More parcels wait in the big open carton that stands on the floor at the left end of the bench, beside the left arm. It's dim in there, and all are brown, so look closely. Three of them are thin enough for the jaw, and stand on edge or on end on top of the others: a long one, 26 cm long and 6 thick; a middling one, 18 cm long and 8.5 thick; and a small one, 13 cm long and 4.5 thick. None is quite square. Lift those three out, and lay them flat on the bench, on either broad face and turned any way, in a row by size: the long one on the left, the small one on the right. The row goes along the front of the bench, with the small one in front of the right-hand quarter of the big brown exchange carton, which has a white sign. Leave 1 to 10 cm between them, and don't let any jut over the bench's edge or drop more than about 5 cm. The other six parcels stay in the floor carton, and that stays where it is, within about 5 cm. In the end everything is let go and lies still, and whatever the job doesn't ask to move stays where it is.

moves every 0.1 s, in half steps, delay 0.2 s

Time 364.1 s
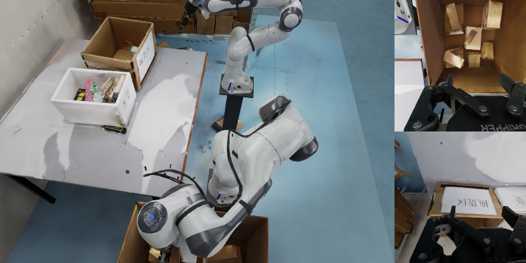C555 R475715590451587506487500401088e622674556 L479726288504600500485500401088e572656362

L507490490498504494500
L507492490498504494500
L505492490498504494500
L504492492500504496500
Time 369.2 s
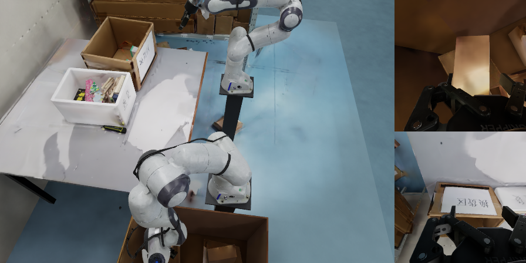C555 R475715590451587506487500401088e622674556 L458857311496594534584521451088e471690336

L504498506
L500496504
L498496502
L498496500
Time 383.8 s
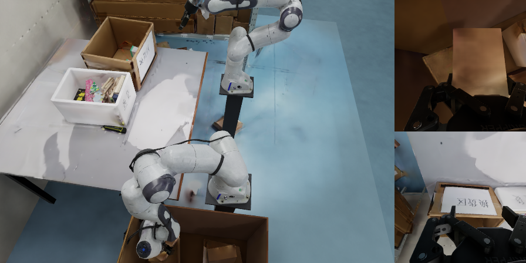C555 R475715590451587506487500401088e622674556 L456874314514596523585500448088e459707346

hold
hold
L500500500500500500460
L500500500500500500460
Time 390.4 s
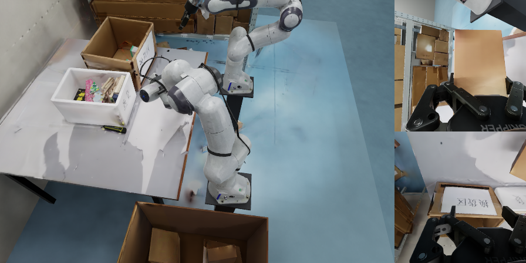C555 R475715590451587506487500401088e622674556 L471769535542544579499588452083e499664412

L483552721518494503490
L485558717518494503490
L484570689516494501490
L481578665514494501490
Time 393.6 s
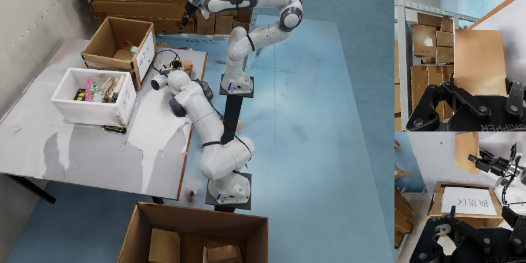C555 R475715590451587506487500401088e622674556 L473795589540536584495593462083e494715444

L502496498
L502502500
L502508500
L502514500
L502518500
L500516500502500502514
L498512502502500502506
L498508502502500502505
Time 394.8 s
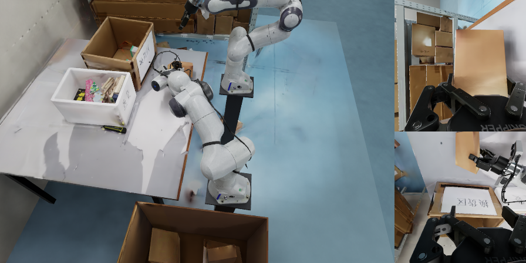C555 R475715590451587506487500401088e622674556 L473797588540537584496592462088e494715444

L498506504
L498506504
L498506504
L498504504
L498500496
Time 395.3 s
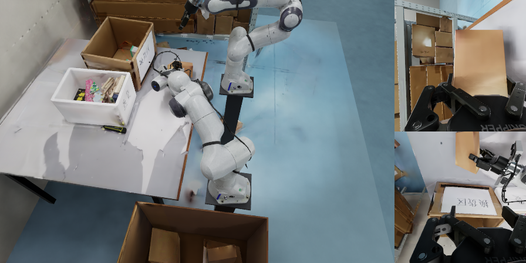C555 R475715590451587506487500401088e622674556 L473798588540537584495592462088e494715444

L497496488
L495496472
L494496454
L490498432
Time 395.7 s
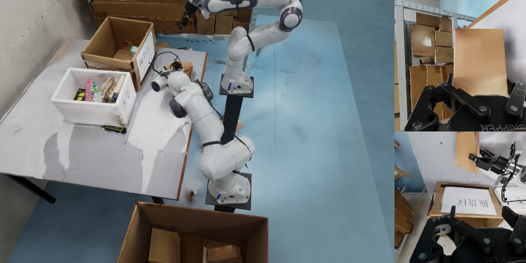C555 R475715590451587506487500401088e622674556 L473798588540536584494593463088e493716444

L490496414
L493482404
L499472402496504498500
L508472415496504496500
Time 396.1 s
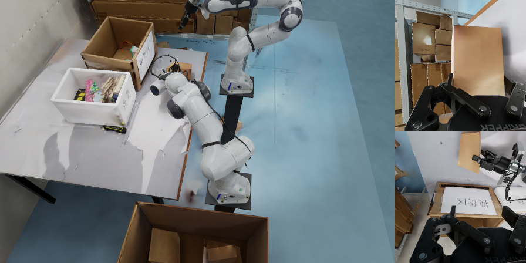C555 R475715590451587506487500401088e622674556 L470800584538535586494593465088e491714442

L514440421496506496500
L516408427496506496500
L519416439498506496500
L519434447496506496500
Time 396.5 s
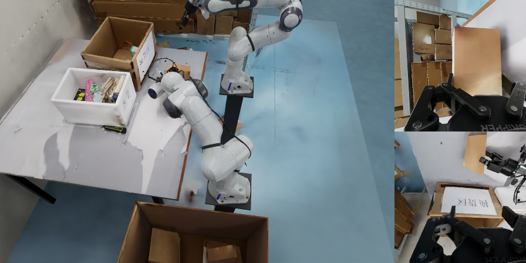C555 R475715590451587506487500401088e622674556 L467798576537535586494593464088e488706437

L522464453496504496500
L522486459496504494500
L520494463496504494500
L516494467496504494500
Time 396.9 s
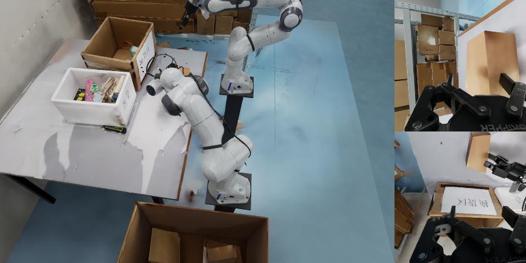C555 R475715590451587506487500401088e622674556 L467789573538536586493593464088e488698434

L514494469496504496500
L515498473
L515506479
L513510487
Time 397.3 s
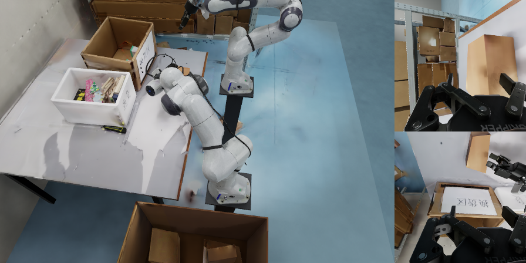C555 R475715590451587506487500401088e622674556 L468787571539535585494593464088e488695433

L510512495
L504508502
L498504504
L496502506
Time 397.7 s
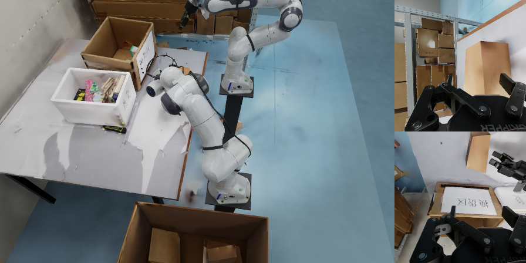C555 R475715590451587506487500401088e622674556 L470788568540536584494593463088e488693432

L496502506
L496502506
L496502506
L496502506
L496502506
L496504506
L498504504
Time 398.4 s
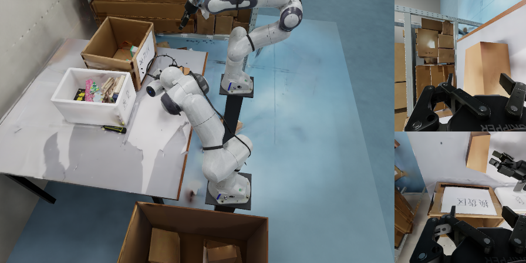C555 R475715590451587506487500401088e622674556 L470788568540536584495593463088e488693432

L498506504
L498506504
L498506504
L500506502
L500504502
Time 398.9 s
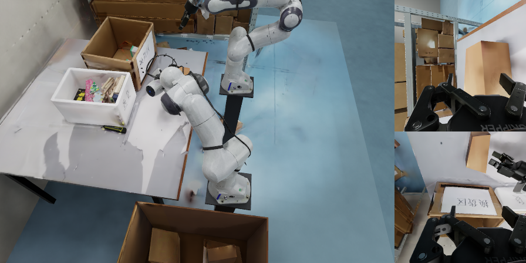C555 R475715590451587506487500401088e622674556 L469788568540536584494593463088e488693432

hold
hold
hold
hold
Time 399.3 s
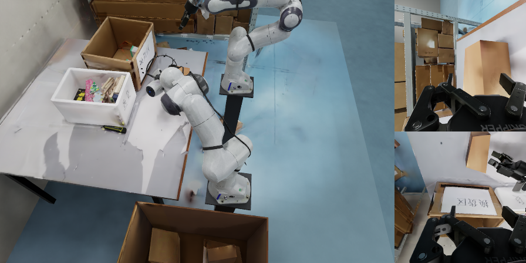C555 R475715590451587506487500401088e622674556 L469788569540536584495593463088e487694432

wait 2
L497494488
L497488478
L493472444
L489458412498498498500
L493448362
L499440322498500498500
L509442291
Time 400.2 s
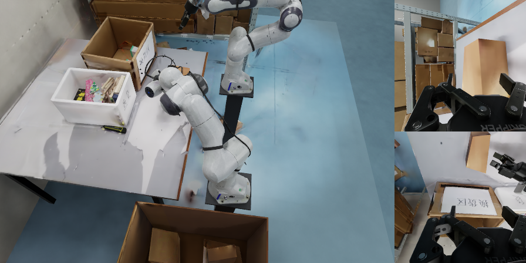C555 R475715590451587506487500401088e622674556 L467787565540537584495592462088e487691430

L516446277498500498500
L524452272
L528458272498500500500
L530462276
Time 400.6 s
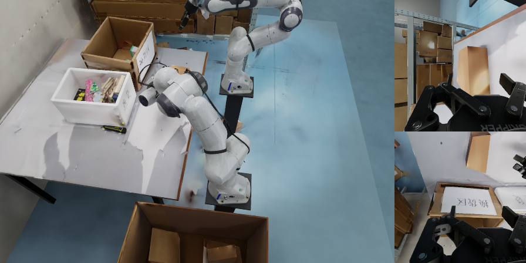C555 R475715590451587506487500401088e622674556 L464782541541538583497592460088e487676417

L531464278498500502500
L533468280
L535468280496502504500
L537470284496502504500
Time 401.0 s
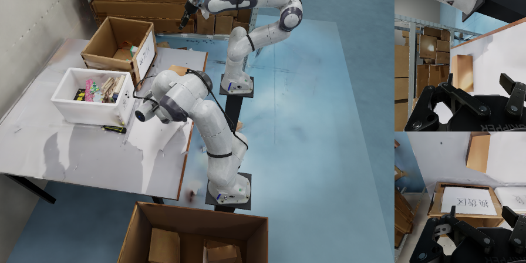C555 R475715590451587506487500401088e622674556 L465779511542538582499591458088e492663403

L541472286496502504500
L545476291496502506500
L549478293496502506500
L554482299492502506500
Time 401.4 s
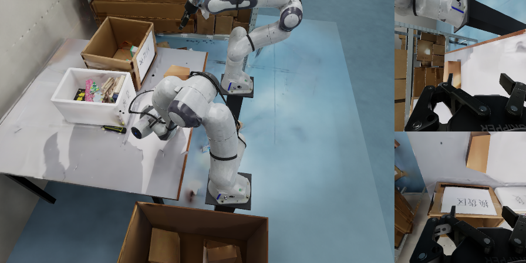C555 R475715590451587506487500401088e622674556 L467778481544541580499589455088e500655391

L558482301490502505500
L560482307486502505500
L562482311484502503500
L562482315480500503500
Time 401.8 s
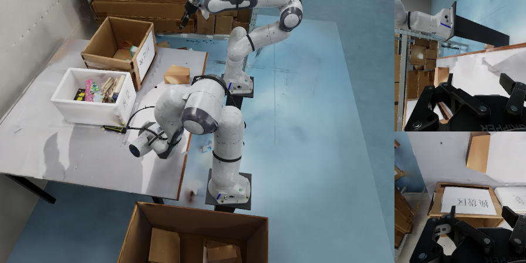C555 R475715590451587506487500401088e622674556 L471778451546547576498586449088e508650382

L563480317478498501500
L563480321474496499500
L563480325472496499500
L563482326470494500500
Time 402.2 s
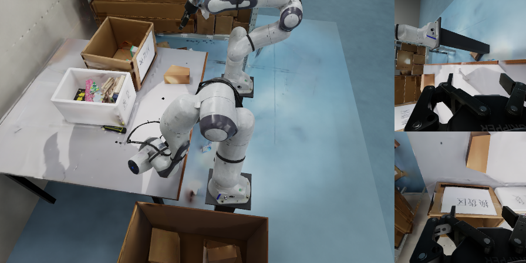C555 R475715590451587506487500401088e622674556 L477779421548556568496579438088e518647374

L563484330470494500500
L563488332470494500500
L564492336470496498500
L564496338468496498500
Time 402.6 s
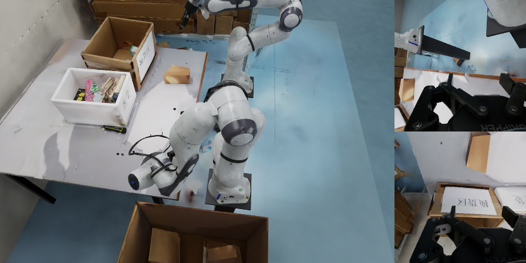C555 R475715590451587506487500401088e622674556 L483779391549566557498566425088e529646370

L564500342468496498500
L564504342468496500500
L562510343468496502500
L562520343466494502500
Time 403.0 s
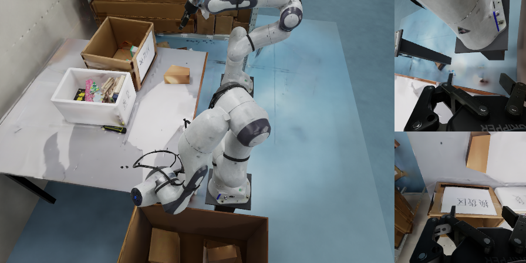C555 R475715590451587506487500401088e622674556 L492780363552574544500551414088e535645369

L564528344466494504500
L570542352468494504500
L577556356470494502500
L587580371474494501500
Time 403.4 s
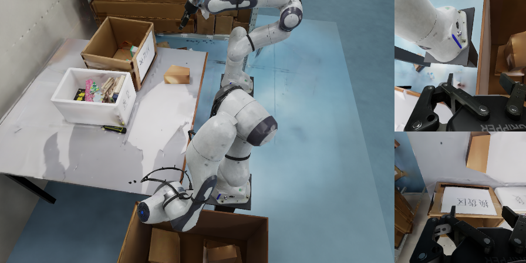C555 R475715590451587506487500401088e622674556 L501783336551581529501533406088e536646367

L594600383476494501500
L601622403480494501500
L606634418482494501500
L605650438486492501500
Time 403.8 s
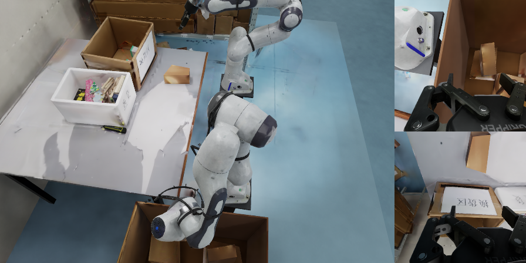C555 R475715590451587506487500401088e622674556 L512792313549586516503517401088e532646362

L602660455488492503500
L589670471490492503500
L579674480490494503500
L560664489492496498500
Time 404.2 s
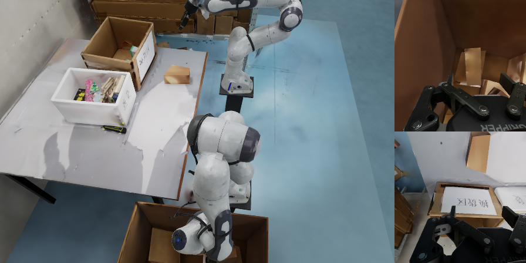C555 R475715590451587506487500401088e622674556 L526812301545589509507507400088e517652347

L546654496494496498500
L532630500
L520610503
L512580505
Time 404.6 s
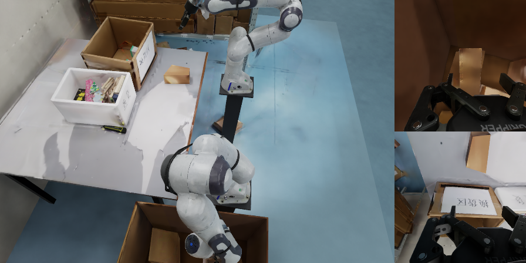C555 R475715590451587506487500401088e622674556 L534835298543590506510502400088e498670328

L506554508
L505528510
L503510510
L503500512
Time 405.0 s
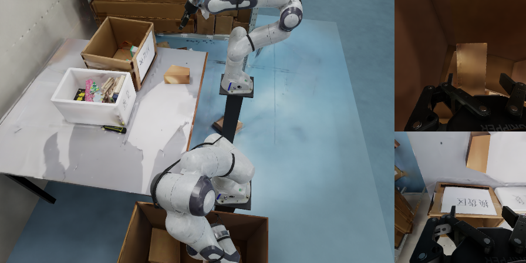C555 R475715590451587506487500401088e622674556 L536847297545589505508501400088e489685320

L503498514500494504500
L503498516500494504500
L503498516500494504500
L503498516
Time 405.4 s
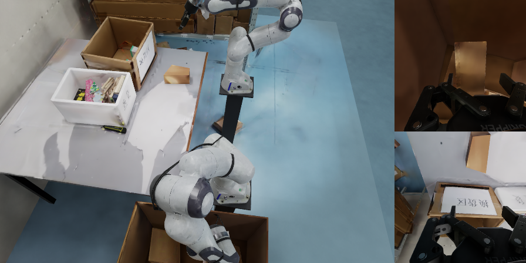C555 R475715590451587506487500401088e622674556 L536848297545589504508501400088e488686319

L503496516
L503496514
L498496508
L498496504
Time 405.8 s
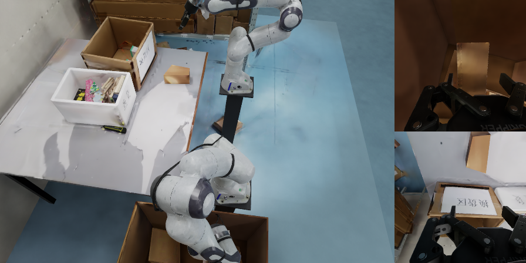C555 R475715590451587506487500401088e622674556 L537848298544590505510501401088e488686319

L496496500
L496496498
L496496498
L498496498
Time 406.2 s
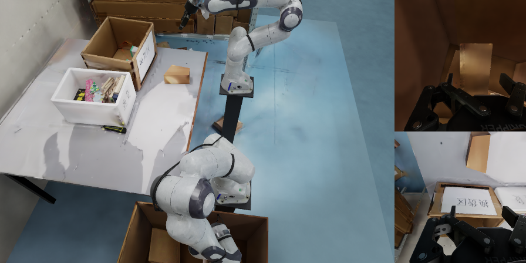C555 R475715590451587506487500401088e622674556 L537849299543590506511501401088e489686319

L498496498
L498496498
L498496498
L498496498
L500496500
hold
L502498502
L502498502
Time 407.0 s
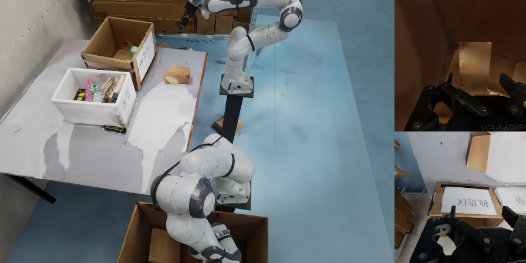C555 R475715590451587506487500401088e622674556 L536848299543590505511501401088e489686319

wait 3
L502518502
L504532502498498498500
L504538504
L504548504
L504556502
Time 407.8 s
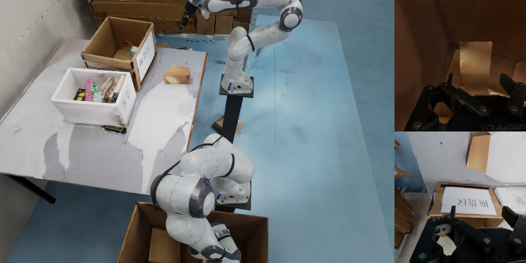C555 R475715590451587506487500401088e622674556 L536848299543590506511501401088e488686319

L504560498
L504558494
L504558492
L504552492
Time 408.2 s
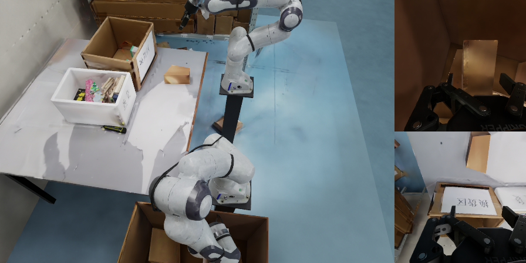C555 R475715590451587506487500401088e622674556 L536851300543590506511501401088e486689318

L502552492
L502552494
L502548494
L502544496
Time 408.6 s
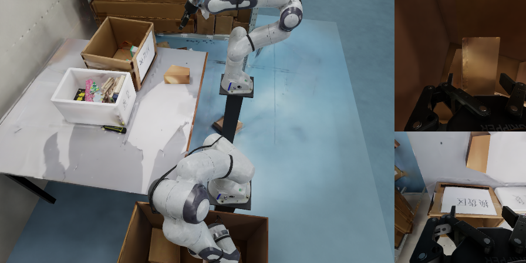C555 R475715590451587506487500401088e622674556 L536854300544590506510501401088e485693317

L502540496
L502536496
L502534496
L502534496
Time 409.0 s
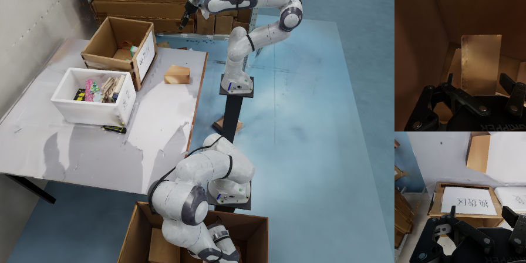C555 R475715590451587506487500401088e622674556 L536856300544590506510501401088e484695317

L504530500
L508526504
L508516506
L506508504
